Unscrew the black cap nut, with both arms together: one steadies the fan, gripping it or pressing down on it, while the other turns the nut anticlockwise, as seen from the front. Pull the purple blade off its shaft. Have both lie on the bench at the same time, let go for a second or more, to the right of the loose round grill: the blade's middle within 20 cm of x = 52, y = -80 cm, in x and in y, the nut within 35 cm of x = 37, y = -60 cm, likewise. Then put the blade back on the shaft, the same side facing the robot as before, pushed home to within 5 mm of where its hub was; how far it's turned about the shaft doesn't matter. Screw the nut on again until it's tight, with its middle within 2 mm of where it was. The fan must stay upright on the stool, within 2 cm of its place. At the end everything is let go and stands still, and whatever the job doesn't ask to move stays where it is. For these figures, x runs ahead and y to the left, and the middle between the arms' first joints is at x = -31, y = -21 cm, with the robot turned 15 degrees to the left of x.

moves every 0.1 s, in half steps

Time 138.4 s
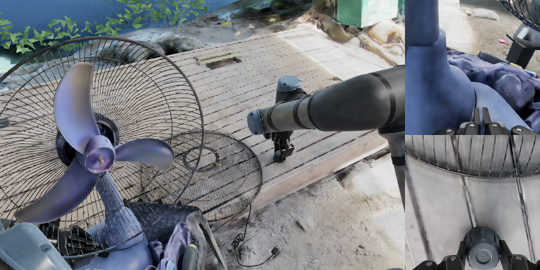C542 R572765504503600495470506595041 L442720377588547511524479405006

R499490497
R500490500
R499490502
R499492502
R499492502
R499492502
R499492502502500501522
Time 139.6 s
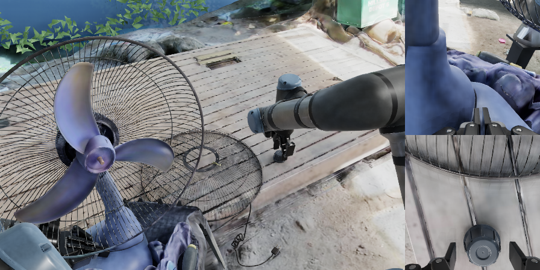C542 R572763504503600496470505595063 L442720377588547511524479405006

hold
hold
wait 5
R500492500500500500524
R497484501500500500524
R497466501500500500524
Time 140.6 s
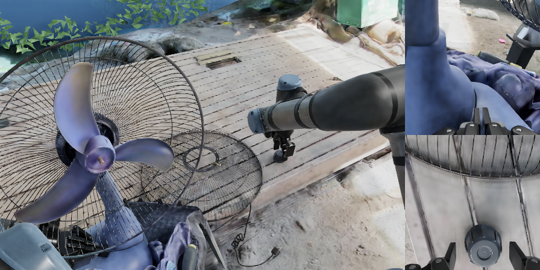C542 R572763504503600495470505595070 L442720377588547511524479405006

R497450503500500500524
R508434477501504498510
R522422451503508497500
R526404417505510494500
R525392389509512491500
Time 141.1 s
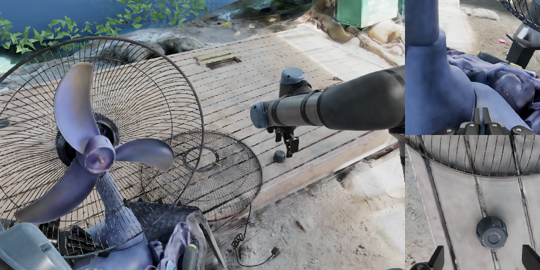C542 R574753499504600497472505596087 L442720377588547511524479405006

R514382375511510490500
R501374365515510487500
R498404396511506490500
R485402395514504489500
R478400392516502488500
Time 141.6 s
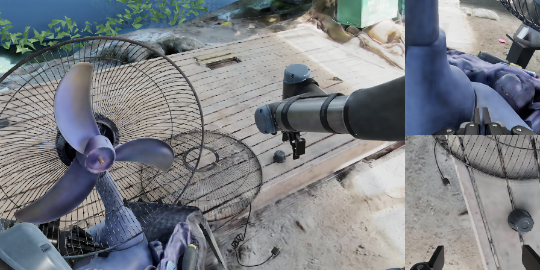C542 R574736482510599503476500597087 L442720377588547511524479405006

R465390382521500487500
R458382374524500486500
R465408401520500489500
R460408399522498490500
R457404395524496491500
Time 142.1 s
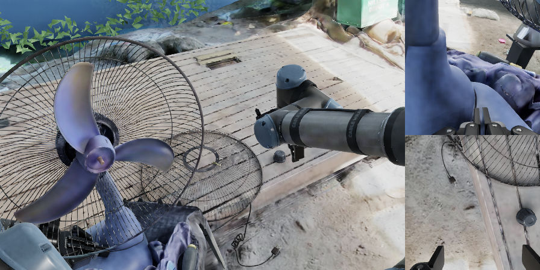C542 R569722467516598512476492597087 L442720377588547511524479405006

R447394387530494491500
R441386377535492491500
R434382372539492496500
R450410401530492496500
R447410402533492499500
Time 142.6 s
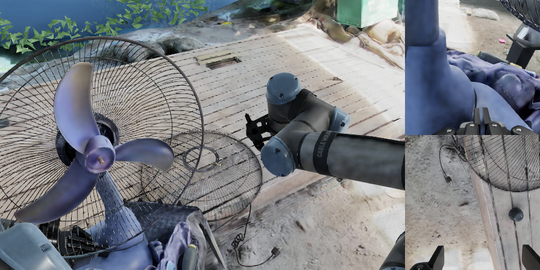C542 R560704448519593530472476593087 L442720377588547511524479405006

R444408401536490503500
R434398392541488507500
R427388384544484513500
R420384379547482518500
R438410409537484516500
